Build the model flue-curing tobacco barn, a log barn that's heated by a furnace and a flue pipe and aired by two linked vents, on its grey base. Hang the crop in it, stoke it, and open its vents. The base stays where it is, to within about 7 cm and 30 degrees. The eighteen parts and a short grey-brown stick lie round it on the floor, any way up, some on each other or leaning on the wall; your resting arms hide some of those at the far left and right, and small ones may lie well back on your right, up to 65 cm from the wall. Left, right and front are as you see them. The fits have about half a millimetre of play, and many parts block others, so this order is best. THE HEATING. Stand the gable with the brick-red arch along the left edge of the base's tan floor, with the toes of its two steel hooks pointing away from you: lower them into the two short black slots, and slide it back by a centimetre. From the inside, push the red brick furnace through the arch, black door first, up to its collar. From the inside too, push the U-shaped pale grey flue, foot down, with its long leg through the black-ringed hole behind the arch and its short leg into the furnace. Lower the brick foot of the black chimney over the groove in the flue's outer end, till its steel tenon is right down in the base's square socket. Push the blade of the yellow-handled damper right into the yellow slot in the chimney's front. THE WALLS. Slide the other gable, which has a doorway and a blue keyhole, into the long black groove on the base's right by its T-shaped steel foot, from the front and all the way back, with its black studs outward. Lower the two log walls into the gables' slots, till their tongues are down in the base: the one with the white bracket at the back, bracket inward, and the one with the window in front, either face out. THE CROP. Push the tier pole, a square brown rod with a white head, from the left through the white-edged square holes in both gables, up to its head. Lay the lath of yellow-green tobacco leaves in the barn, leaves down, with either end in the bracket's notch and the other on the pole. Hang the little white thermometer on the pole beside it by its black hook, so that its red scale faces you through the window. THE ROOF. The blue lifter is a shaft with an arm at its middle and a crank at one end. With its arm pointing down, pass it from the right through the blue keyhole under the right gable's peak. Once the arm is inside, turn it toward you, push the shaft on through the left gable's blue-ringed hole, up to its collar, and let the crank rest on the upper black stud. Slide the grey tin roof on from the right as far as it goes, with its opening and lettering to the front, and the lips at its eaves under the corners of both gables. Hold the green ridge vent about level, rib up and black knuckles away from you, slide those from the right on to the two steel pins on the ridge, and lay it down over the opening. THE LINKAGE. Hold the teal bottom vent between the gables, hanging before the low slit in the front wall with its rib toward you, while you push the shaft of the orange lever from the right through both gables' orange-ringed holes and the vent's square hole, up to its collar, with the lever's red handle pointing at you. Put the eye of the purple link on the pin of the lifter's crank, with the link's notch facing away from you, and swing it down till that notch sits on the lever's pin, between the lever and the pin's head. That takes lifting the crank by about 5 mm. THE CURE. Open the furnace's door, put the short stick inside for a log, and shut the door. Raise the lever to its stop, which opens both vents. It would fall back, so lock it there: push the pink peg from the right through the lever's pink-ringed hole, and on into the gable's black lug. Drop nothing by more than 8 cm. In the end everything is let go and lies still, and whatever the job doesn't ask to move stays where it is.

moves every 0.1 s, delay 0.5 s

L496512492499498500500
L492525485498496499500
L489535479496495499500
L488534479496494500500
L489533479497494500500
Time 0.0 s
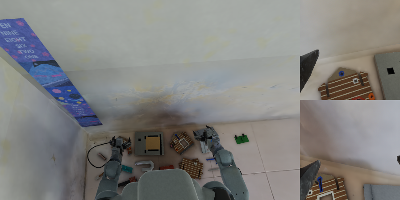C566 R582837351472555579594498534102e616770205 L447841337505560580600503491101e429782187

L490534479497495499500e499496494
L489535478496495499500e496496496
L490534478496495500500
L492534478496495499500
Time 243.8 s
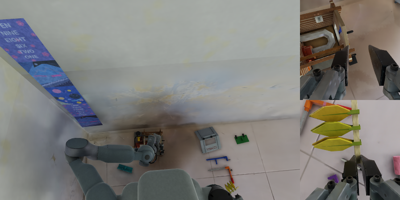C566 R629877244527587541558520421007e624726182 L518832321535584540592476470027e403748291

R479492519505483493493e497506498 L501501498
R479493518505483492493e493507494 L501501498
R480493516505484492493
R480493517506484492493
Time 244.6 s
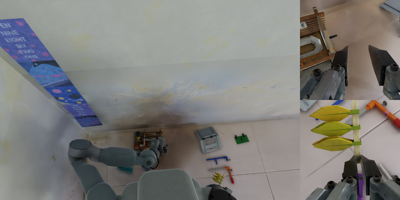C566 R613870258519576562591510460007e626729184 L523831319539582542591474467027e405752290

R486494517509486491493
R484495515508486491493
R484495515508486490493e488513493
R483494517509486490493e487513493
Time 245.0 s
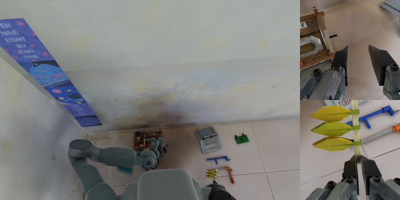C566 R604867266512566574599500484007e623733183 L523831319539582542591474467027e405752290

R486494517509487491493
R487493518509486491493
R485494516509486491493
R484494516510486491493e494514502
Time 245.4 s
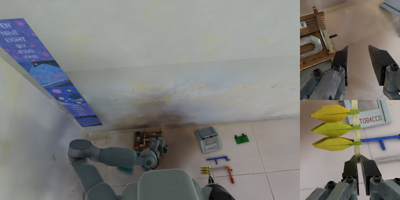C566 R596863273502555583599487506007e620738181 L523831319539582542591474467027e405752290

R484494516510486491493
R487494518510487490493
R488493519511487490493
R486493518511487491493
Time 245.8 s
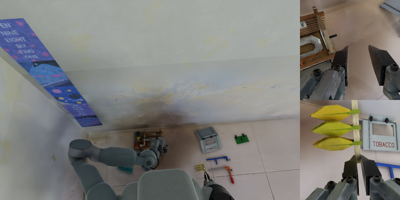C566 R589860280490543590593472524007e617743181 L523831319539582542591474467027e405752290

R487494518511487491493
R486494518511487491493e510514520
R487494518511488491493e513512524
R483494517511486492493
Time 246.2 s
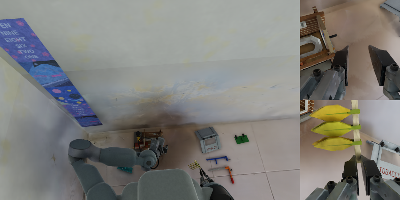C566 R581857286476532592581455537007e616749183 L523831319539582542591474467027e405752290

R483494516511486492493
R485494518512487491493
R485494518511487491493e515509530
R484494518511487492493e519506535
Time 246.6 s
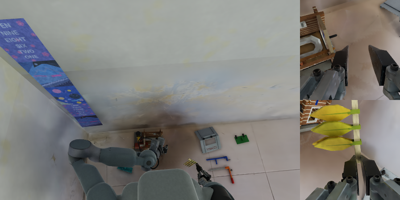C566 R574853294461521590566439543007e617754189 L523831319539582542591474467027e405752290

R482493517511485491493
R481494516511486491493
R484493518511486491493
R484493519511486491493e513502534
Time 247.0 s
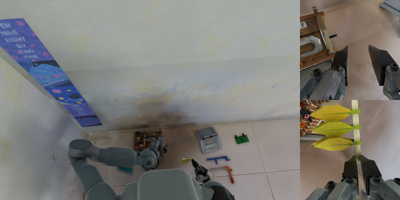C566 R566850300446512583549424543007e621759198 L523831319539582542591474467027e405752290

R484492520511486491493e515500537
R482493517510485491493
R482493517510486491493
R482493519510486491493
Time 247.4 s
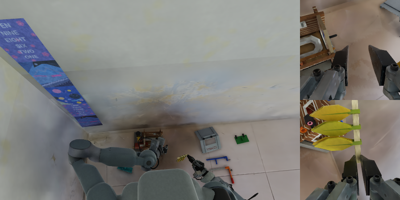C566 R557847306430508571529413539007e626761210 L523831319539582542591474467027e405752290

R481491520510485491493e508498533
R482490520510485491493e509496536
R481491519510485490493
R480492518510485491493
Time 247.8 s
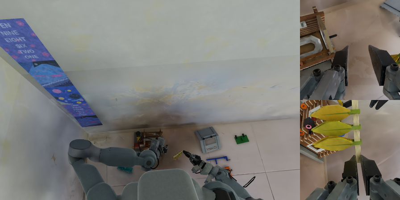C566 R550845312417509556510405529007e630762222 L523831319539582542591474467027e405752290

R481490519510485491493
R482491521510486491493e502497535
R489492514507492495493e504494526
R491495511506492495493
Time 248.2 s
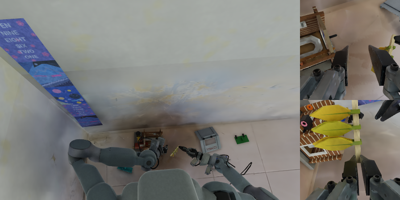C566 R542842319409515538491402516007e632762234 L523831319539582542591474467027e405752290

R489498508505491494493
R489493515506492495493
R493496508504495497493e502493519
R494497507503496497493e503491519
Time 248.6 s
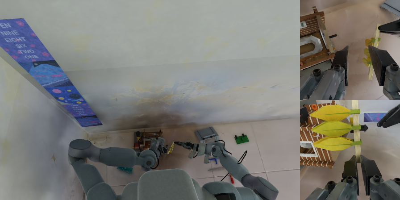C566 R536838326405521523479402501007e633762244 L523831319539582542591474467027e405752290

R496500504503495496493
R494497506504495497493
R494497506503496498493
R495497506503496498493e501493516
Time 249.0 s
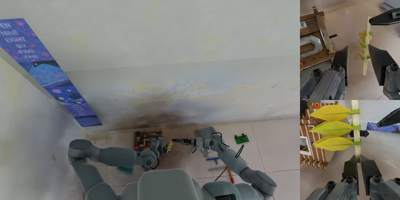C566 R531837329404526515473404492007e632761251 L523831319539582542591474467027e405752290

R496498506503496497493e501491518
R497499505502496497493
R498499504
R500500502
